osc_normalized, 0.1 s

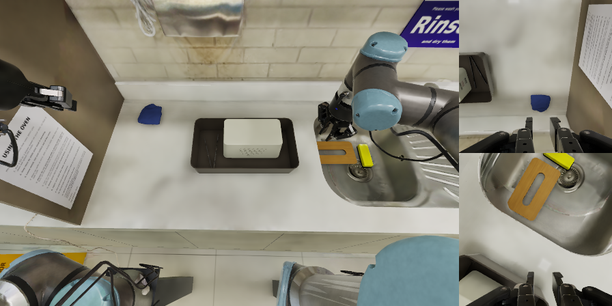R 476 -294 346, 0 0 -100, -86 -52 0, 26. L 373 358 589, 47 -1 -88, 1 100 0, 24. Camera 77 -1 932, 48 3 -88, 3 -100 -1

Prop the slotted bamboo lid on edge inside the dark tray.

[0.049, -0.059, -0.113, 0.000, 0.001, -0.052, 0.41, 0.000, 0.000, 0.000, 0.000, 0.000, 0.000, 0.44]
